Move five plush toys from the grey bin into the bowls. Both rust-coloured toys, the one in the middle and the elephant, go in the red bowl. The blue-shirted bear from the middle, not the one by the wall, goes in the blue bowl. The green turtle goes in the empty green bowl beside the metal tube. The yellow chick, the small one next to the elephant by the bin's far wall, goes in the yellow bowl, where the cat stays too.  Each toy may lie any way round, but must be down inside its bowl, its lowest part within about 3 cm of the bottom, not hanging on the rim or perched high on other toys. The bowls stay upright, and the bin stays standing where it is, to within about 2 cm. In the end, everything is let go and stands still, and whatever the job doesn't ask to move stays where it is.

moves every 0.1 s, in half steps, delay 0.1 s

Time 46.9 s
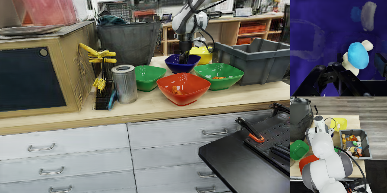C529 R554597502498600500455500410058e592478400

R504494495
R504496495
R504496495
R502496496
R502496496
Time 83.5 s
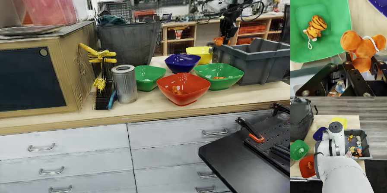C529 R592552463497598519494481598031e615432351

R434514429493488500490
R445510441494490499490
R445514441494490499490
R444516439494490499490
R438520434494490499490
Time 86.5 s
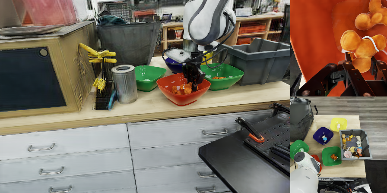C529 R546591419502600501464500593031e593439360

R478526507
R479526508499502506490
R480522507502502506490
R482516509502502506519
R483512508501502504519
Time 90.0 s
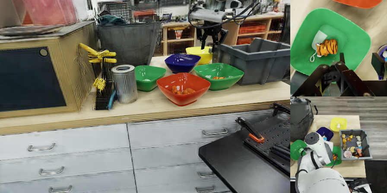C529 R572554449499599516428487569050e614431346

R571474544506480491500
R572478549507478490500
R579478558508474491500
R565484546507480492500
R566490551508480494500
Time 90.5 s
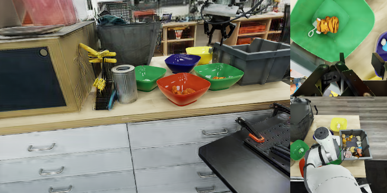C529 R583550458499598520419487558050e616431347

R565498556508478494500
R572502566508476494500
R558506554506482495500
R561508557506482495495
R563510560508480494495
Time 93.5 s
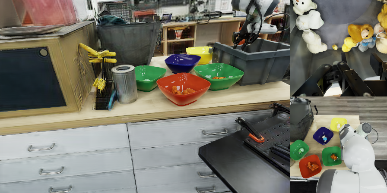C529 R633572502489592536401489499045e617450384

R508520521
R507520520
R507520520
R506516515
R506512515
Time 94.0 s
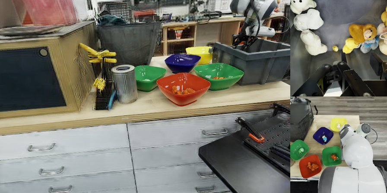C529 R633575504489592536401489499045e617452387

R507508512
R506504511
R507502510
R506502508
R506504508
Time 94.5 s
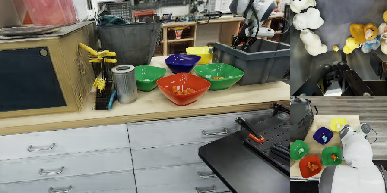C529 R634575505489592537401489499045e618453388

R504504505
R502502503
hold
hold
hold
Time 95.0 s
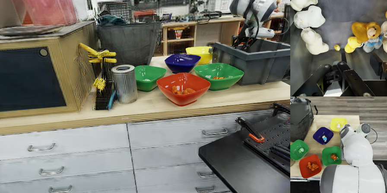C529 R634576506489592537401489499045e618454389

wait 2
R494528509
R490554520
R489566526
R490576530
R494578535
R495566534
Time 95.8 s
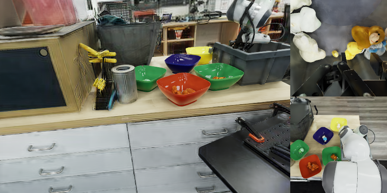C529 R632586508490593537401489499045e618459394

R497554532
R498540527
R499536518
R498530511
R498522511
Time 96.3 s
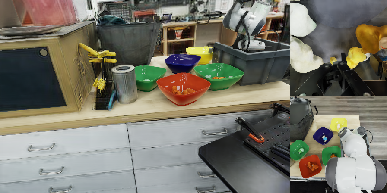C529 R632594512490592537401489499045e618466399

R498512511
R497508510
R498504507
R499504506
R498502504
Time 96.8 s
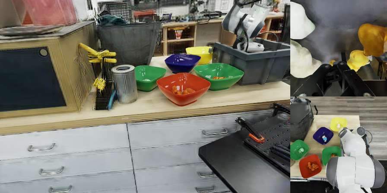C529 R632596513490592537401489499045e619468400

R498502504
R500502503500500500460
R500502503500500500460
R500502503500500500460
R500502503500500500467
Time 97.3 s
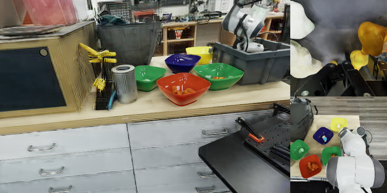C529 R632596513490592537401489499024e619468400

R500500503500500500476
R498500501500500500479
R500500500500500500479
R500500500500500500479
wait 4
R503476490
R506454481
R509418466
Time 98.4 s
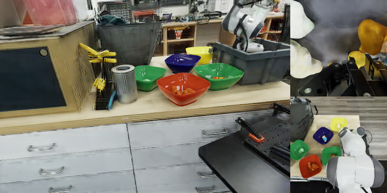C529 R632596514490592537401489499021e619467399

R510386450
R504360439
R498346431
R484350452494498502490
R472362473491500502490
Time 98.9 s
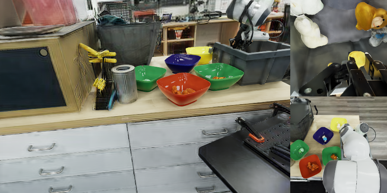C529 R634574513490591541401490498021e618458392

R461384505491502502490
R453404531490502500490
R466440525490504500490
R486472511492504499490
R505496496490504497490
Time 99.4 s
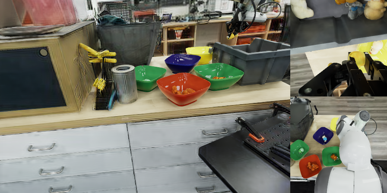C529 R625555519488591541401488497021e615451386

R513508488490504497490
R513510488490504497490
R509506488492504499490
R506502491493502498490
R502500493
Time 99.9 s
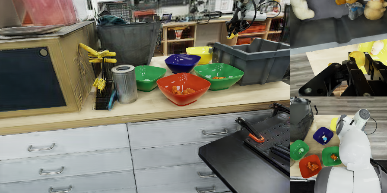C529 R627556518489592538401489499021e615452387

hold
hold
hold
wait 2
R475500516499516506490
R448500531496530511490
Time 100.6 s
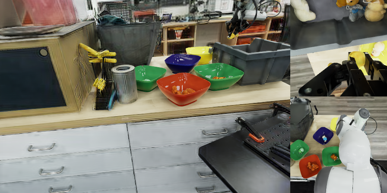C529 R627556517490592537401489501021e614452387

R450502533497526510490
R440508543496532511490
R439514549494540512490
R435518554491546514490
R429522559492550516490
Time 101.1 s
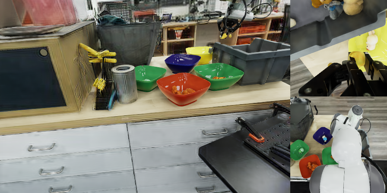C529 R614557523490593535405481525021e608456390

R430528560492550516490
R433534561492552516490
R437538560492552516490
R440542560492552516490
R442546559493552518490
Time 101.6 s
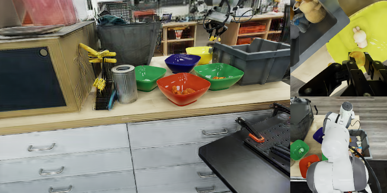C529 R600561531492594532421474555021e601466396

R442550559493552518490
R445558557494554519490
R448564554493554520490
R451576552496542518490
R456584551498528514490
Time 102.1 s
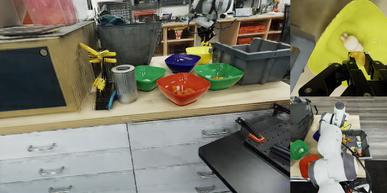C529 R590571537494595530445472579021e597480403

R462584549498520511490
R474578542500512510490
R483568538502508509490
R491556532502504509490
R495544526502502509490
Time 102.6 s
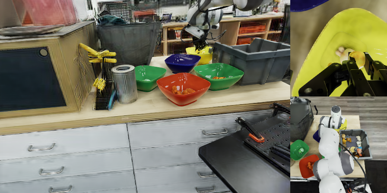C529 R585585542495596529452472583021e596495407

R495536524502502509490
R494528519503502510490
R495524516503502510490
R494522515501502512490
R494522515501502512490
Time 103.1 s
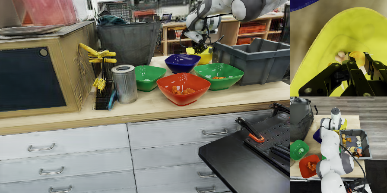C529 R585590544496595530451472583020e597503409

R495522514501502512490
R497520512501502512490
R497514510500502510522
R497508510500502510522
R497504510500502510522
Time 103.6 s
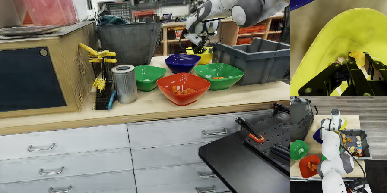C529 R584593545496595530451472583024e598506409

R499504508500502510514
R500504507500502510506
R502504506502502509500
R500504503500500507500
hold
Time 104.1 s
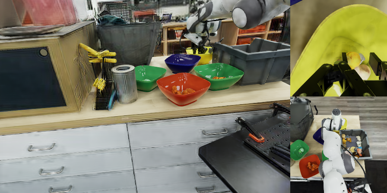C529 R585593545493595530454470584042e599508410

R496500501
R496500501
hold
hold
hold
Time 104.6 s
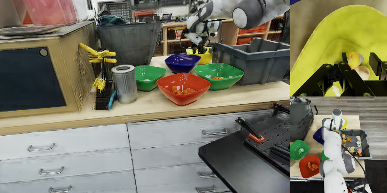C529 R584593546491595530454470583042e600509410

hold
hold
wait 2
R504450492
R506402485
R509356476
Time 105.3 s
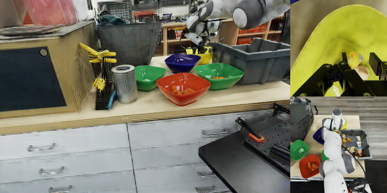C529 R584590547491595531453469582042e600505409

R511328462
R512322446494502499500
R513328435492502496500
R513386438489502496500
R514442442491502494500
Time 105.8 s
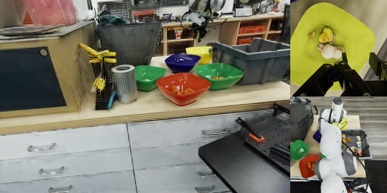C529 R584558546489594534454465581042e599488406

R514488452491502494500
R515510461492502493500
R514512469494502492500
R512504473497502492500
R510500477496502495500
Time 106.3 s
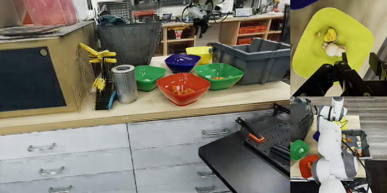C529 R584556543490594531453468582042e598481404

R510504480
R514512485
R514520489
R509520496
R503514500
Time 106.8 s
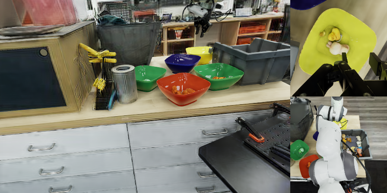C529 R586556540491595530453470583042e597478402

R498504504
R496498505
R498498507
R498498507
R499498506
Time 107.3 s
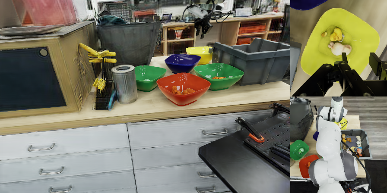C529 R586557539491595530454470583042e597478402

R499498506
R499498506
R499498506
R499500506
R501502504
R501504502
R501504502
R501506502
R501504502
R501504502
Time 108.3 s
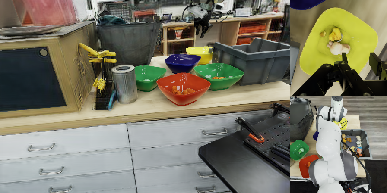C529 R586556540491595530454469583042e597478402

hold
hold
hold
hold
hold
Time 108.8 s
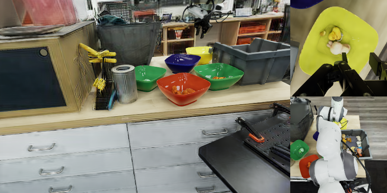C529 R586557540491595530454469583042e597479402

hold
hold
hold
